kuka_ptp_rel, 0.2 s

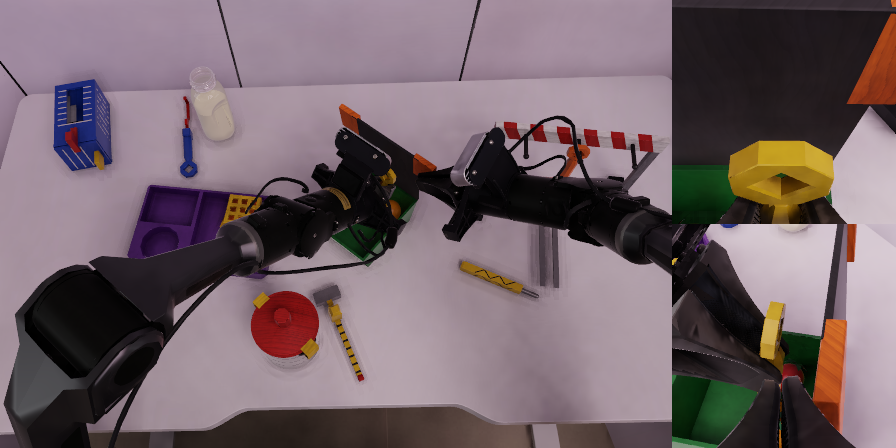R joints 7 102 -51 -85 -43 49, 386 -100 171, 45 76 -47, 86 -51 -1, 0. L joints -40 115 -72 -16 0 16, 406 -43 123, 57 -52 -63, -66 -75 2, 14. Camera -6 7 850, 44 2 -90, -1 -100 -3

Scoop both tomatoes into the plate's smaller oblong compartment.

L: PTP_REL {A1 -0.19, A2 -1.32, A3 5.66, A4 11.82, A5 -8.44, A6 -12.02}
L: GRIP(0.0)
